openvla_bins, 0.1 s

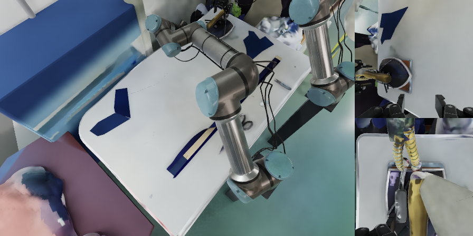R 272 -660 1387, 5 43 90, 74 59 -32, 74. L 43 -455 1214, 49 -13 86, -47 79 39, 51. Camera 1107, -4 -43 -90

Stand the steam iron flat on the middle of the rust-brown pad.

137 127 115 128 128 128 215 128 128 128 128 128 128 148
